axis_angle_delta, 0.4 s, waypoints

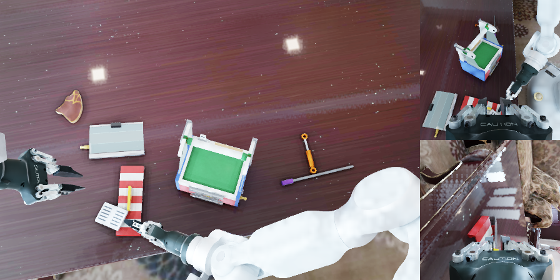R 433 184 39, 54 75 -39, 23 31 92, 13. L 468 232 301, 3 -57 -82, -100 -7 1, 24. Camera 183 38 1148, 35 -7 -93, -19 -98 0

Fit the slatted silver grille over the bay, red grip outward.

right position: 1.3 1.7 -1.1; rotation: 0.91 -0.40 0.08 0.9; gripper: 1.3
left position: 0.0 0.0 0.0; gripper: 2.4
